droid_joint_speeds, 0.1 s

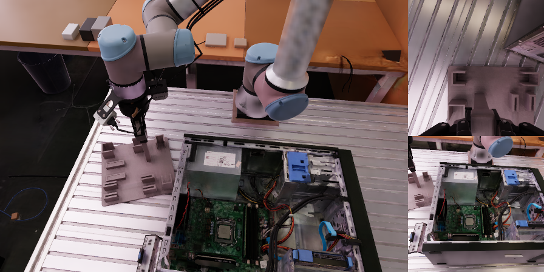R joints 20 -92 126 -124 -90 1, 267 -343 127, 0 0 -100, 95 32 0, 31. Camera 744 -117 756, -62 -6 -79, -10 100 0

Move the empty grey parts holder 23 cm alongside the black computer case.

[-0.03, -0.15, -0.10, 0.26, 0.00, 0.00, 1.00]
